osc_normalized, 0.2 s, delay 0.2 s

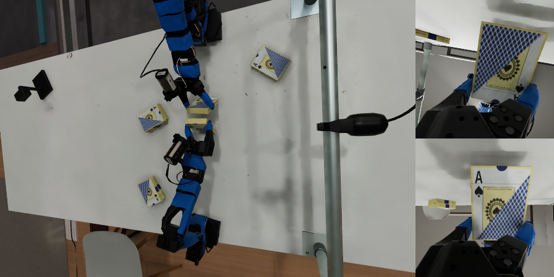R 7 -74 80, 5 87 -50, -100 6 -1, 65. L -23 -28 84, -8 -92 -39, 98 -1 -18, 66. Camera -251 -32 645, 36 7 -93, -93 -1 -36

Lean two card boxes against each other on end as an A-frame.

[-0.001, 0.007, -0.036, -0.020, -0.008, 0.012, 0.59, -0.005, -0.012, -0.025, 0.008, -0.001, 0.000, 0.55]
